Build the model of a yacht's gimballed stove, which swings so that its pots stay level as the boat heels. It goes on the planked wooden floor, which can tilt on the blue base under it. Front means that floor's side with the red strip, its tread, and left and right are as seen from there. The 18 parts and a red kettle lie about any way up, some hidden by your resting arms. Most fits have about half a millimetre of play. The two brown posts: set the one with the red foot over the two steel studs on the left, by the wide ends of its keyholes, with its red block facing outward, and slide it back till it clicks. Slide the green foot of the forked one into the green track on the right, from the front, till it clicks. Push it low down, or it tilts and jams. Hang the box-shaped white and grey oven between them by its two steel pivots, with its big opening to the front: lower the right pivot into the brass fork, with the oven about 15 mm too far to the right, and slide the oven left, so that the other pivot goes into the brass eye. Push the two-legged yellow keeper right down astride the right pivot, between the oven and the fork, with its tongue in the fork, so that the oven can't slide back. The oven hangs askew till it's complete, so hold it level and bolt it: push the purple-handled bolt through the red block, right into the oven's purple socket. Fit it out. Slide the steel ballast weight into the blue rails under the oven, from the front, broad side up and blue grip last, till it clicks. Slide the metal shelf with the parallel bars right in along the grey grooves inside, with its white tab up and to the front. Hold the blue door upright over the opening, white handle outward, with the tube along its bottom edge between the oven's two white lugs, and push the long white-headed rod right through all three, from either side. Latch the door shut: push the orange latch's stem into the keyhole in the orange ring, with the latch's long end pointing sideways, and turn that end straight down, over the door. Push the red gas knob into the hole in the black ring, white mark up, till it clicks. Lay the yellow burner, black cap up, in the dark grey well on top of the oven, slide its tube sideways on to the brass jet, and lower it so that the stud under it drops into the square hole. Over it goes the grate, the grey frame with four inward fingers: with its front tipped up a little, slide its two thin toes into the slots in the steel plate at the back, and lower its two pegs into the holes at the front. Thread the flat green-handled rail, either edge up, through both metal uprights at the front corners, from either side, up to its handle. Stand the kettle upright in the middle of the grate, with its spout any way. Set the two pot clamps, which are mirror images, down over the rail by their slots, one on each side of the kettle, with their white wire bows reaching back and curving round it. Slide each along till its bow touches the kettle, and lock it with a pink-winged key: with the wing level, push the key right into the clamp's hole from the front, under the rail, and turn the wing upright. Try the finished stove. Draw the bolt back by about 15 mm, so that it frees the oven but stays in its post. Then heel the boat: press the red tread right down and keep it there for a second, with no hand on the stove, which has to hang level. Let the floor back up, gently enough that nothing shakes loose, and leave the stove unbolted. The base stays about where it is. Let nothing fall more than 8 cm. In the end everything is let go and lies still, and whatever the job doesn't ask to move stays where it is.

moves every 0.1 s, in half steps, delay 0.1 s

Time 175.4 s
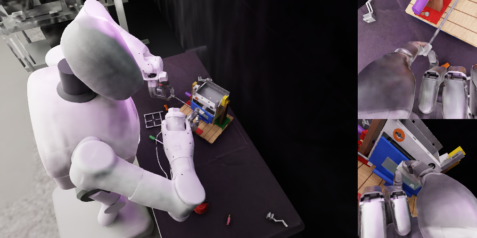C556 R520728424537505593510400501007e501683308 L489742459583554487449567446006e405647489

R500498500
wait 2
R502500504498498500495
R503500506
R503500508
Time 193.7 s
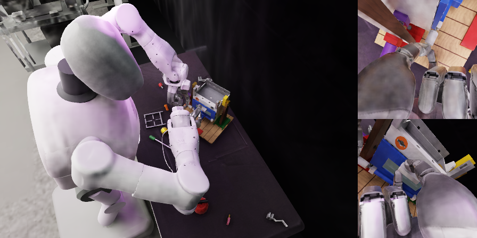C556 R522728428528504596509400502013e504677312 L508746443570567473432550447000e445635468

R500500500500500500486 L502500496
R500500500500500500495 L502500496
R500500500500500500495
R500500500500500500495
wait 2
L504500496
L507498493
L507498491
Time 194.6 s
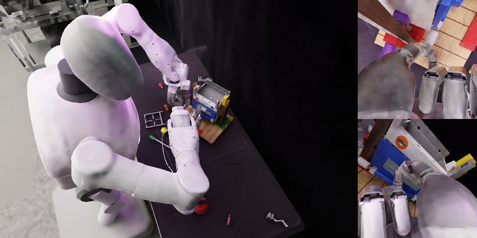C556 R522728428528504596509400502008e504677312 L508746443570567473432550447000e445636468

L507498489
L507498491
L505498491
L503498492
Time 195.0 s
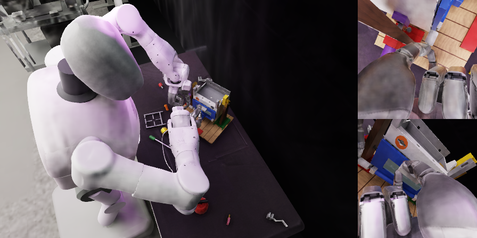C556 R523728428528504596509400502008e504677312 L509746443570567474432550447000e445636467

L503498494
L503498494
L503498494
L501498494
L501500494
L502500496
L502498496
L502498496
L502498496
L502500496
L502500496
L502498496
L502498496
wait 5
L504500496
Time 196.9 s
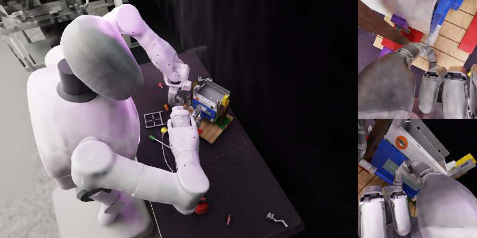C556 R522728428528504596509400502008e504677312 L510746442570566473432550447000e445636467

L502500498
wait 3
L496500502
L491500507
L478500518
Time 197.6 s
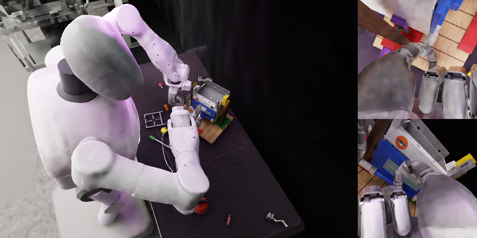C556 R522728428528504596509400502008e504677312 L509746442570566473432550447000e445636467

L467500529
L478502522
L493502509
L498502504
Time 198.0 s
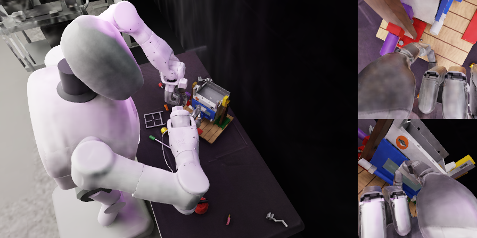C556 R522728428528504596509400502008e504677312 L505746445570566472432550446000e442635470

L498500504
L498500504
L498502504
L498502504
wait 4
R498500498500500500527
R494498499500500500527
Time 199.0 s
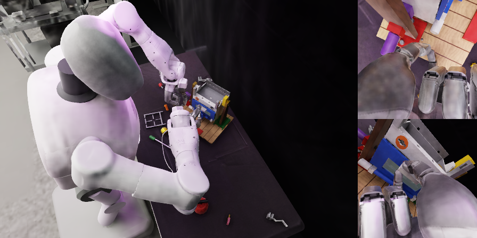C556 R522728428528504596509400502010e504677311 L505746446570566473432550447000e442634470

R486498481500500500518
R480502464
R484504457
R486502459
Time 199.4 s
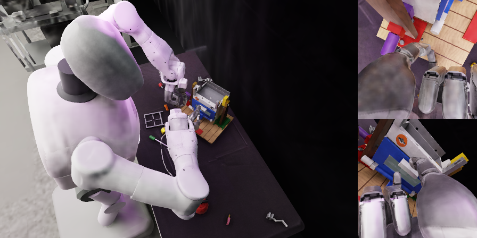C556 R520727424528504596508400501029e504676307 L505746446570566473432550447000e442634470

R494502476
R497504492
R496502498
R496502498
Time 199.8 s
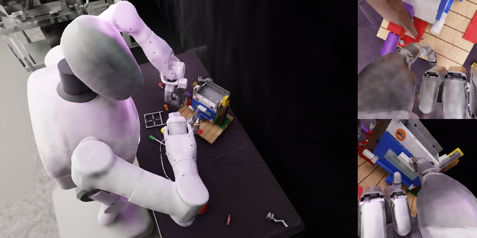C556 R519727420528504596508400502029e503676303 L505746446570566473432550447000e442634470

R498504500
R498504500
R496502500
hold
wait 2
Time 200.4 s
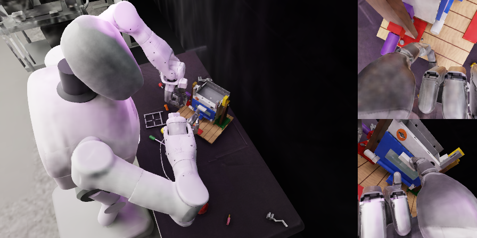C556 R519728420528504596509400502029e503676303 L505746446570566473432550447000e442634470

L486500503503500506514
L471502509505498512507
L451502515506496520505
L433502518507496527500
L441502516506498525515
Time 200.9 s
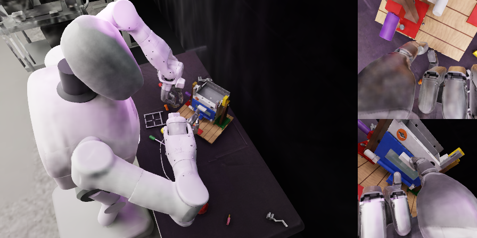C556 R519728420528504596509400502029e503676303 L497746448562575477427544448006e442632469

L453502513506498520515e512478479
L443502516506498524512e517474472
L433502518509498529505
L447502515506498524500
